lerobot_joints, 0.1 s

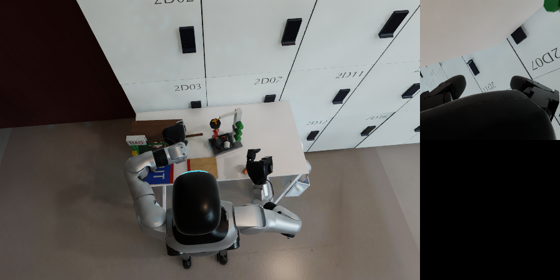R joints 4 -54 49 -7 -83 72 -32, 275 -259 129, 76 -53 -39, 65 57 50, 58, tips -18 50 129, -20 118 126, -50 44 58. L joints -80 36 -79 -5 -69 73 70, 376 59 163, 33 -23 -91, 94 5 33, 32, tips 10 64 124, 12 104 130, 46 41 54. Camera -126 -34 1085, 46 -1 -89, -7 -100 -2
{"right_j1.pos": 3.9, "right_j2.pos": -53.8, "right_j3.pos": 49.3, "right_j4.pos": -7.3, "right_j5.pos": -82.6, "right_j6.pos": 71.9, "right_j7.pos": -32.4, "right_grip.pos": 61, "right_thumb_x.pos": -18.0, "right_thumb_y.pos": 49.7, "right_thumb_z.pos": 128.8, "right_index_x.pos": -19.7, "right_index_y.pos": 117.5, "right_index_z.pos": 126.4, "right_middle_x.pos": -50.2, "right_middle_y.pos": 44.1, "right_middle_z.pos": 58.4, "left_j1.pos": -80.2, "left_j2.pos": 35.7, "left_j3.pos": -78.8, "left_j4.pos": -4.8, "left_j5.pos": -69.4, "left_j6.pos": 72.9, "left_j7.pos": 69.7, "left_grip.pos": 33, "left_thumb_x.pos": 9.6, "left_thumb_y.pos": 63.9, "left_thumb_z.pos": 123.6, "left_index_x.pos": 11.9, "left_index_y.pos": 104.2, "left_index_z.pos": 130.5, "left_middle_x.pos": 46.0, "left_middle_y.pos": 40.6, "left_middle_z.pos": 54.3}

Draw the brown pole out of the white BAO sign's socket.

{"right_j1.pos": 3.9, "right_j2.pos": -53.8, "right_j3.pos": 49.3, "right_j4.pos": -7.3, "right_j5.pos": -82.6, "right_j6.pos": 71.9, "right_j7.pos": -32.4, "right_grip.pos": 66, "right_thumb_x.pos": -17.8, "right_thumb_y.pos": 50.6, "right_thumb_z.pos": 128.8, "right_index_x.pos": -19.7, "right_index_y.pos": 117.5, "right_index_z.pos": 126.4, "right_middle_x.pos": -50.2, "right_middle_y.pos": 44.1, "right_middle_z.pos": 58.4, "left_j1.pos": -79.8, "left_j2.pos": 34.6, "left_j3.pos": -80.4, "left_j4.pos": -3.4, "left_j5.pos": -69.0, "left_j6.pos": 71.5, "left_j7.pos": 69.8, "left_grip.pos": 28, "left_thumb_x.pos": 9.8, "left_thumb_y.pos": 63.5, "left_thumb_z.pos": 123.7, "left_index_x.pos": 12.0, "left_index_y.pos": 104.6, "left_index_z.pos": 130.6, "left_middle_x.pos": 46.0, "left_middle_y.pos": 40.6, "left_middle_z.pos": 54.3}
